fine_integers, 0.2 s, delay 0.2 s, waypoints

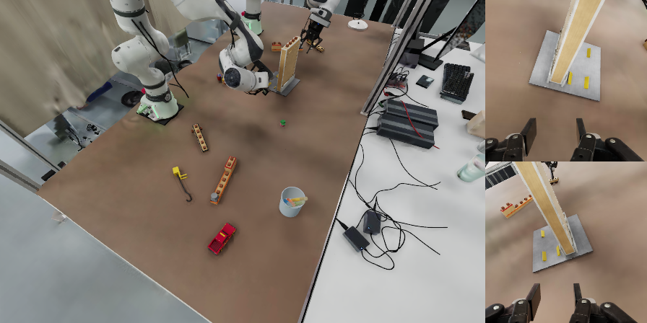R 459 -235 148, 3 80 -59, 91 -26 -31, 43. L 513 228 134, -18 -64 -75, -96 -5 28, 50. Camera 850 -1135 850, -29 50 -82, 87 49 -1
45909,-23473,14810,-19297,-12344,-6639,4324,51301,22793,13355,18634,-15946,3867,5015

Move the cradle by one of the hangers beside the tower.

44167,-30506,13699,-20754,-10198,-4205,4359,51278,27767,12911,20405,-15268,1205,4953
